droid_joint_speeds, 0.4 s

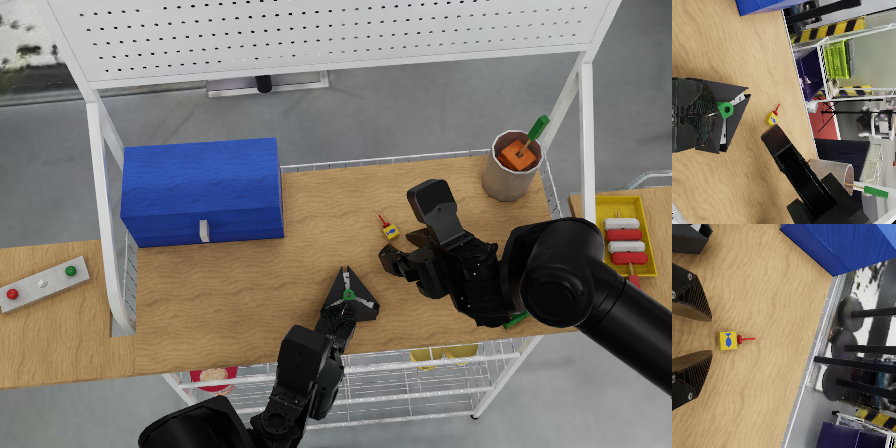R joints -48 -37 55 -98 -91 52 -44, 565 -82 137, 59 24 -77, 38 -92 0, 30. L joints -14 40 -45 -128 55 38 36, 463 14 151, 77 -43 -47, -48 -88 1, 0. Camera 146 60 1100, 43 -5 -90, -11 -99 0

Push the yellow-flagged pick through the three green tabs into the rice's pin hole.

[-0.02, 0.01, 0.03, 0.06, 0.10, 0.00, 0.17, 0.66, 0.00, 0.00, 0.00, 0.00, 0.00, 0.00, 0.00, 1.00]
